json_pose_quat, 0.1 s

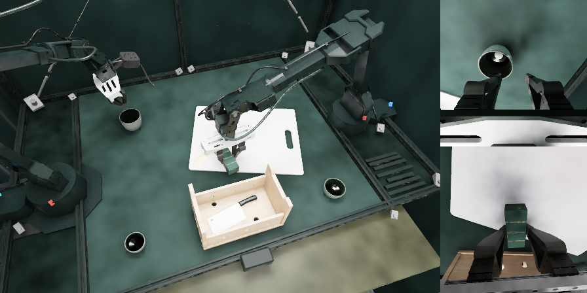R -36 -16 32, 0 1 -100, 12 -99 -1, 34. L 234 250 96, 6 -23 -97, 97 23 1, 40. Camera -461 150 705, 56 -19 -81, -31 -95 1
{"right": {"position": [-0.036, -0.016, 0.032], "rotation": [0.005, -0.998, -0.061, 0.001], "gripper": 0.034}, "left": {"position": [0.234, 0.250, 0.096], "rotation": [0.097, 0.618, 0.777, -0.073], "gripper": 0.040}}

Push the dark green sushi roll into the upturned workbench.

{"right": {"position": [-0.036, -0.015, 0.045], "rotation": [0.006, -0.998, -0.060, 0.000], "gripper": 0.028}, "left": {"rotation": [0.096, 0.618, 0.777, -0.073], "gripper": 0.039}}
